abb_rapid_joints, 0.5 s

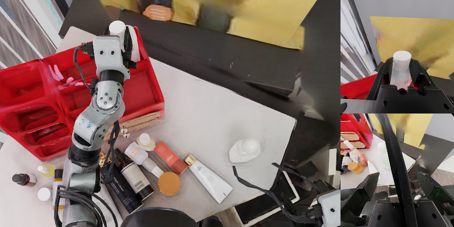R joints 10 -36 -68 -49 14 75 84, 176 -276 189, 75 33 -58, 37 -93 -5, 82. L joints -69 27 -5 0 -45 53 33, 470 137 279, 99 2 -14, 2 -100 0, 33. Camera 119 1 952, 26 2 -97, 7 -100 0
T_ROB_R: MoveAbsJ [9.8,-36.1,-67.6,-48.6,14.2,74.6,83.7], vmax, fine, tool0;
T_ROB_R: g_MoveTo 81.8;
T_ROB_L: MoveAbsJ [-69.1,27.4,-5.2,0.5,-44.8,53.1,33.0], vmax, fine, tool0;
T_ROB_L: g_MoveTo 32.6;

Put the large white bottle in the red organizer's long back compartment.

T_ROB_L: MoveAbsJ [-68.4,27.2,-5.4,0.4,-44.2,52.4,33.0], vmax, fine, tool0;
T_ROB_L: g_MoveTo 49.1;
